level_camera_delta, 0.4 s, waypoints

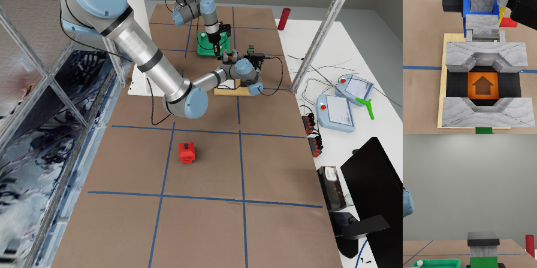R 303 740 1101, 5 -1 100, 100 0 -5, 30. L 118 774 1107, 28 96 -3, -4 -2 -100, 18. Camera 1005, 1 82 57, 100 -1 0

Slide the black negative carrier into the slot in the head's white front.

R500500500500500500470 L500500499500500500518
